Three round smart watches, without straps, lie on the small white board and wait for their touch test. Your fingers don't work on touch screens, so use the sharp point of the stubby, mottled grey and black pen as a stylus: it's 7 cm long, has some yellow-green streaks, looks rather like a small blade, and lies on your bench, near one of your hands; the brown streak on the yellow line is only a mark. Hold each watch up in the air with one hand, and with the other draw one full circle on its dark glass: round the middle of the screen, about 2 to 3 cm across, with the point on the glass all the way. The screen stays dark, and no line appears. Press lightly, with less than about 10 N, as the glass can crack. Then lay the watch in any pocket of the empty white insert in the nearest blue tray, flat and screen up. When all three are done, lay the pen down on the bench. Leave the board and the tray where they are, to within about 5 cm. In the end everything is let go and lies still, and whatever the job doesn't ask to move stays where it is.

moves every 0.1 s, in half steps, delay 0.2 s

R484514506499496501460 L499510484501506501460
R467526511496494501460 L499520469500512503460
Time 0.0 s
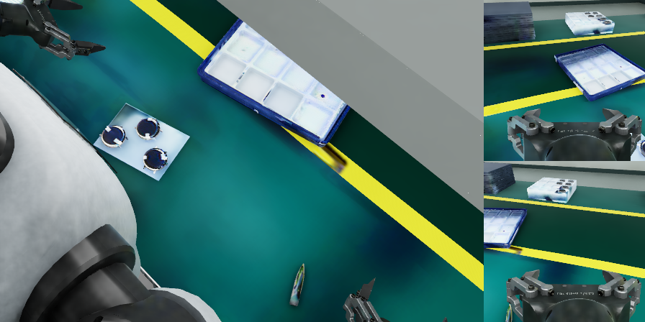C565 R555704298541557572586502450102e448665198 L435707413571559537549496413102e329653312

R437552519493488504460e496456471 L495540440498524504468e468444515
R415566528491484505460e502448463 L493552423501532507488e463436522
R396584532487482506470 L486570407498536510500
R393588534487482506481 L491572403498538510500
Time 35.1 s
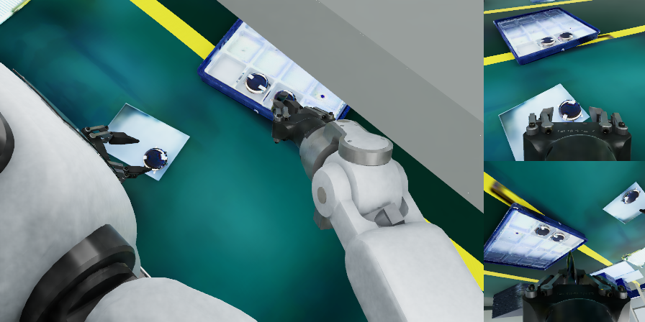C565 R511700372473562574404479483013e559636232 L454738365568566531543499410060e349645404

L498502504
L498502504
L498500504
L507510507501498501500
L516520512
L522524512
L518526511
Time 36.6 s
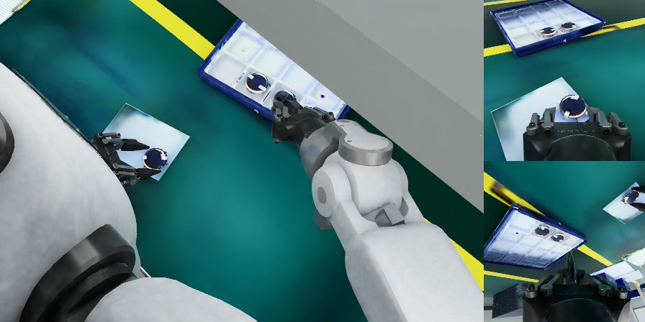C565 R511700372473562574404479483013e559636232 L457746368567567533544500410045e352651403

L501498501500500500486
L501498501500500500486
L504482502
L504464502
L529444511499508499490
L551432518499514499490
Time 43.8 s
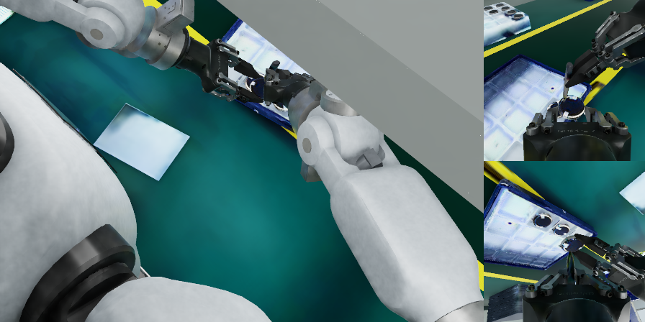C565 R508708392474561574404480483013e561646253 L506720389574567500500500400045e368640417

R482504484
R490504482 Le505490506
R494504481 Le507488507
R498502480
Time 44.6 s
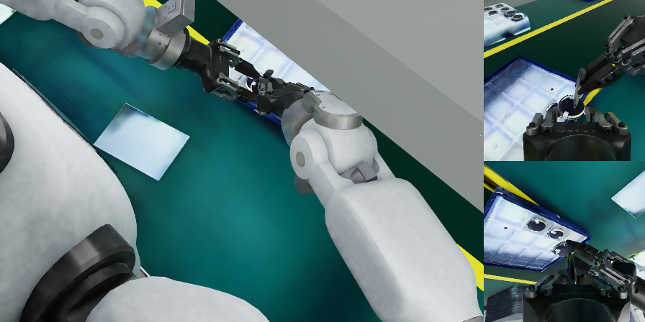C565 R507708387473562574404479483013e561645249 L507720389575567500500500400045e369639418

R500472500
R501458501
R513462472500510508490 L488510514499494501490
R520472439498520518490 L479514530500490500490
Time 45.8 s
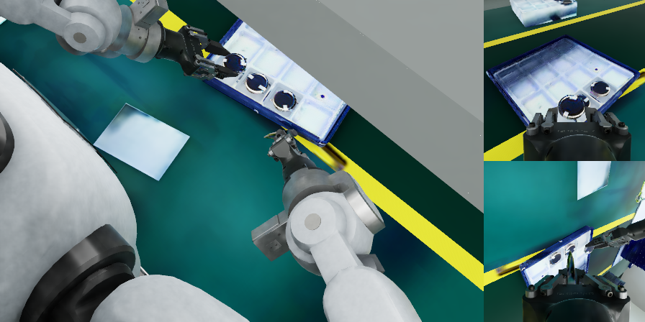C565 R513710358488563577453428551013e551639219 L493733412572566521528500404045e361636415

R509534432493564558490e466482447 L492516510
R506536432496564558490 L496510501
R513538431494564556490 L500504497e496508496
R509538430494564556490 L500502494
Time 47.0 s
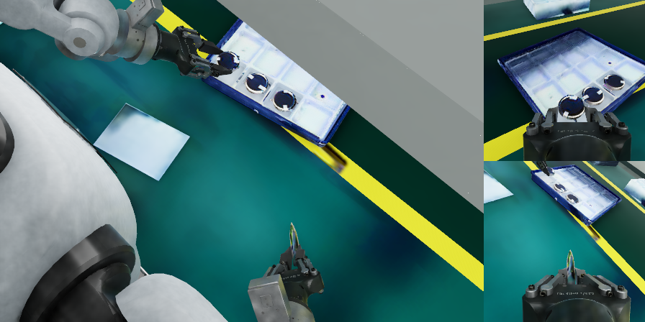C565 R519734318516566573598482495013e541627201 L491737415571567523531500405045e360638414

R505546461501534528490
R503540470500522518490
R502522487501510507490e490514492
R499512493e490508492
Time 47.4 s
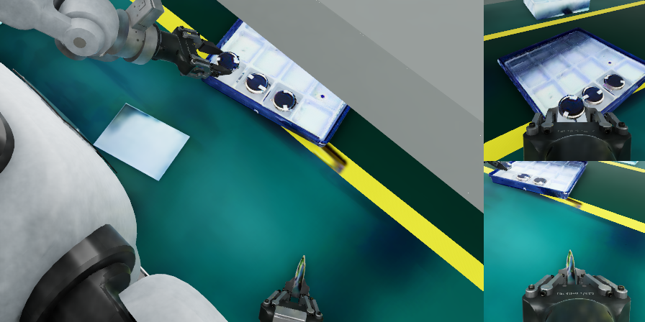C565 R520742311520568570596500473013e540628201 L491737415571567523531500405045e360638414

hold
hold
hold
hold
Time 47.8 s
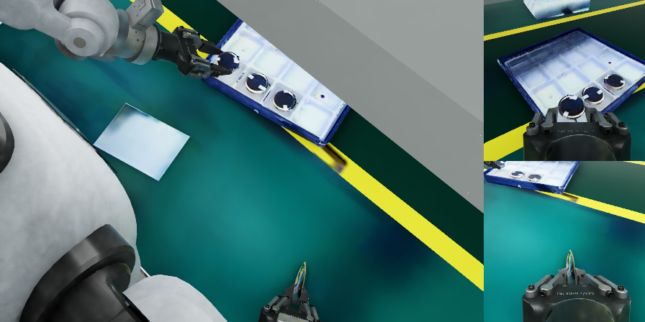C565 R520743311520569570596501472013e539629200 L491737415571567523531500405045e360638414

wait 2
R500504500 L497508500
R500508500 L497518500
R500512500 L497522500
R499512499 L496524498
R499510499 L497520500
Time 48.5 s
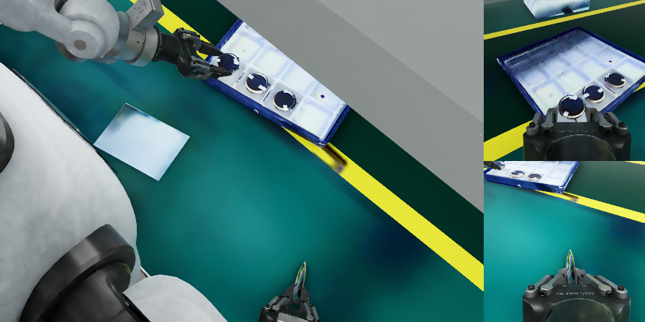C565 R520744311520569570596500472013e539630200 L490739415571566523531500405045e361639414

R499510499 L497518500
R499508499 L499512501
R499506499 L499510499
R499504499499500501520 L499506499500500500514
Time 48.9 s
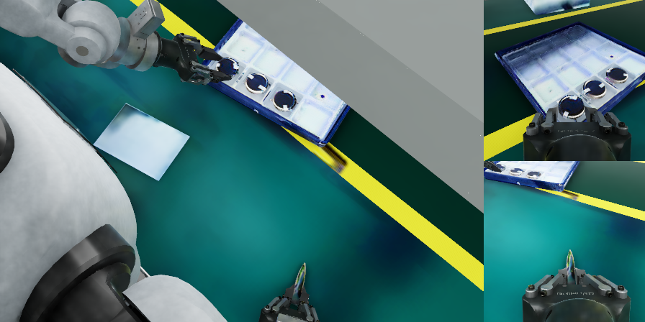C565 R520746311520568570596500472013e538632200 L490742415571567523531500405045e362641414

R499502499499500501520 L499504499500500500505
R500486500500500500517 L499486501
R500470500500500500506 L497472500
R496448487 L488446495
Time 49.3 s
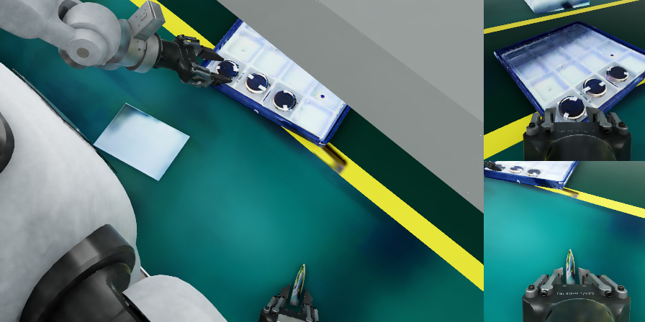C565 R520746311520569570596500472031e539630200 L490743414571567523531500405050e361639414

R494432478 L478430493
R484430450 L450426480
R474434424 L428430471
R476454425 L435448470
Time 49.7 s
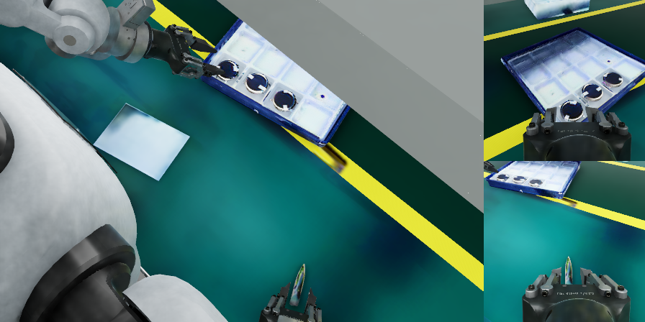C565 R519732304520568571596500472031e540616200 L482729413571566524532501405049e354630411

R480468445 L453466472
R490484474 L480482483
R495496488 L490494492
L499500496
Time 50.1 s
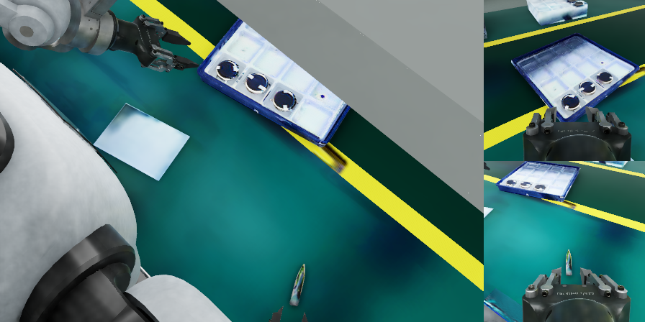C565 R516726295520569570596500473031e541604201 L474723410571566524531500405049e347622408

hold
hold
hold
hold
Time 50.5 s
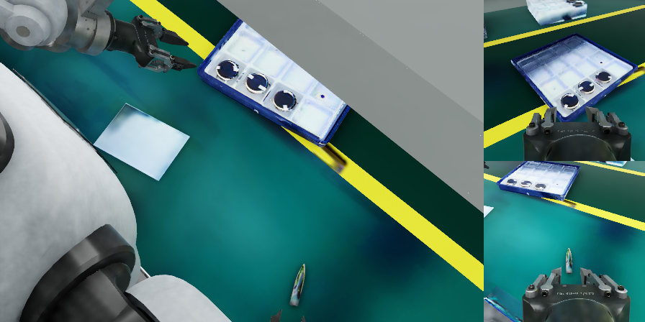C565 R515726295520569570596500472031e541603201 L475723409571566523531500405049e346621408

hold
hold
hold
hold
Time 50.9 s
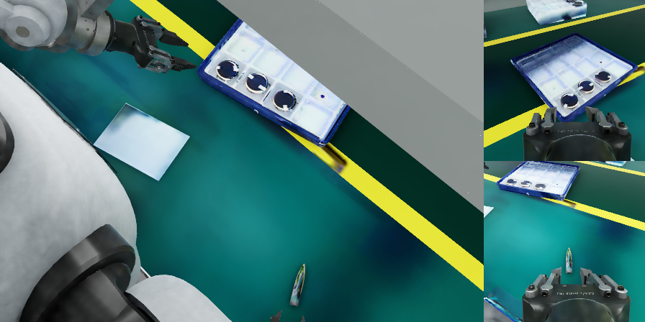C565 R515726295520569570596500472031e541603201 L474723409571566523531500405049e346621408

hold
hold
hold
hold
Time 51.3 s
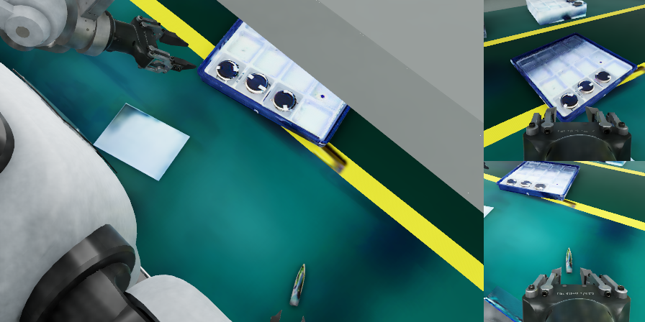C565 R515726295520569570596500472031e541603201 L474723409571566523531500405049e346621408

hold
hold
hold
hold
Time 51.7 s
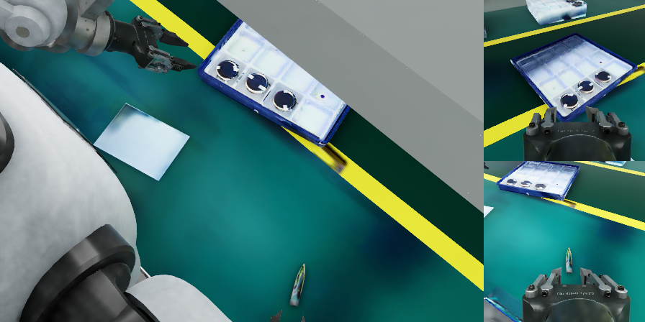C565 R515726295520569570596500472031e541603201 L474723409571566523531500405049e346621408

done
